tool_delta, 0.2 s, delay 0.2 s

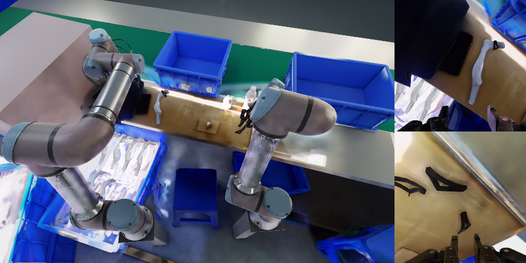R 254 1017 673, -51 79 -33, 49 -4 -87, 24. L -345 790 772, 17 98 5, 93 -17 32, 56. Camera 1066, -1 85 53, 100 1 0

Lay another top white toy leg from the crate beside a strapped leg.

R485498500501545510500 L500500500500500500501
